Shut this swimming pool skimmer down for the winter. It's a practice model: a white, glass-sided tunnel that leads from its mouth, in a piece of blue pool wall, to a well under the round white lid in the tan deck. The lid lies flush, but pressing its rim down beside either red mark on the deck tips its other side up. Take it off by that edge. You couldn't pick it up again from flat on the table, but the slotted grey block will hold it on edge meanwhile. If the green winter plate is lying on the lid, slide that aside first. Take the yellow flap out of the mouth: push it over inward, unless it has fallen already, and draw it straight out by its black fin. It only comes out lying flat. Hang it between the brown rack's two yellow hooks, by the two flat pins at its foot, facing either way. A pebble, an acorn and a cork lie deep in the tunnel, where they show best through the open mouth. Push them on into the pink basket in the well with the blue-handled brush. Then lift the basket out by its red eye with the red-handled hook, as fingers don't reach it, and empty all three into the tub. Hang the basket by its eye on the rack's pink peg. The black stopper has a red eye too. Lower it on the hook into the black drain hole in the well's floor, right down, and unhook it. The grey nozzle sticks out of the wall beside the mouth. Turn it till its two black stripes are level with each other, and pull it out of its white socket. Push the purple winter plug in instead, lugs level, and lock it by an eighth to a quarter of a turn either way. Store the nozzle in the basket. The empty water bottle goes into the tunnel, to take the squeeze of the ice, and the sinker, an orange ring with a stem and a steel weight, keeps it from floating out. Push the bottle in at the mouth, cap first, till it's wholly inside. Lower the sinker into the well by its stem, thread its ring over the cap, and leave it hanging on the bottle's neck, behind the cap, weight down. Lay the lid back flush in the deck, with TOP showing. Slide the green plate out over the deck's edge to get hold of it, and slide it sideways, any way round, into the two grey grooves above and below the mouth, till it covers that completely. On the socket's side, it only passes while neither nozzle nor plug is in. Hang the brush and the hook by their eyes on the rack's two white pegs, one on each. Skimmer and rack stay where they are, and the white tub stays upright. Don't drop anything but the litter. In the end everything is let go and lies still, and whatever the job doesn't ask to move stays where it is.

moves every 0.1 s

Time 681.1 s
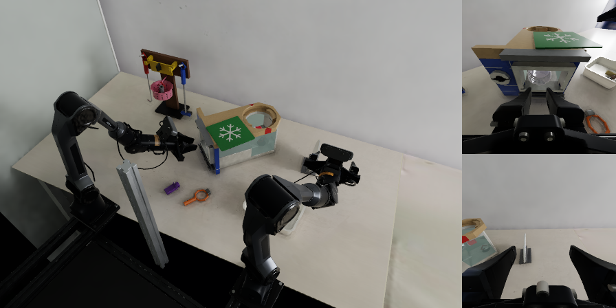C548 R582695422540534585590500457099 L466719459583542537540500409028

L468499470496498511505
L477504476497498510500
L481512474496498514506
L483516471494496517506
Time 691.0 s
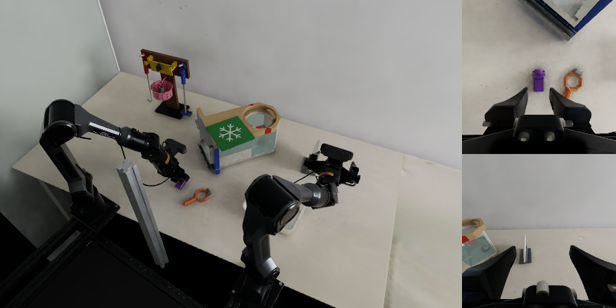C548 R582695422540534585590500457099 L451735430522596519583492445039

L497503503502504478505
L500505503505503477505
L503504500510500478500
L504502499514498479500
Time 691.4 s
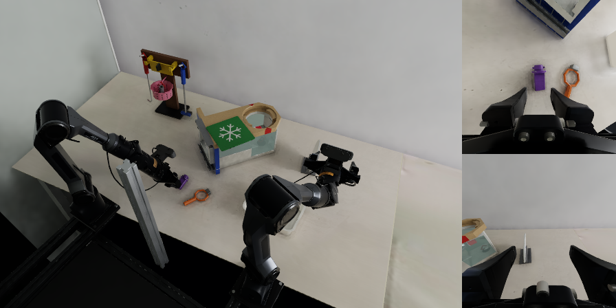C548 R582695422540534585590500457099 L449739429544587521577476440044

L503498498519495483500
L500496499522493487500
L497496499522491492505
L496496498522490494505
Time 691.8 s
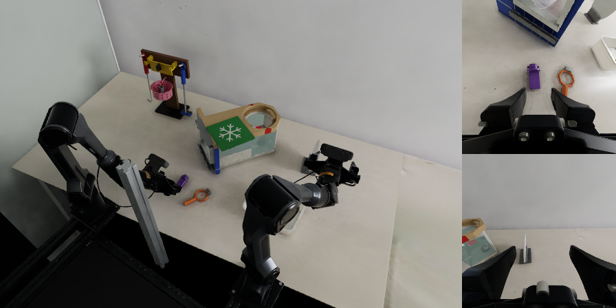C548 R582695422540534585590500457099 L450739425554573541576478438047

L496495496522489495500
L494495495523489496500
L492493494522489497500
L493492494519490496500
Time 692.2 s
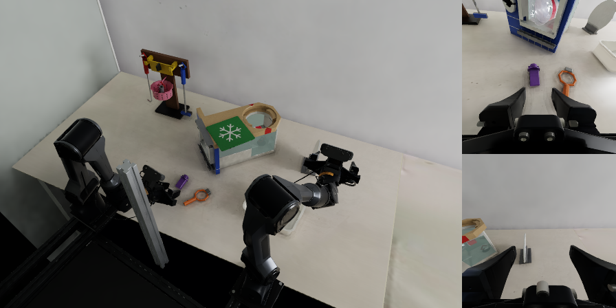C548 R582695422540534585590500457099 L449739422552559562580491441048

L494493495515491496500
L494494496512493497500
L494495496510494497500
L494495496509494497500
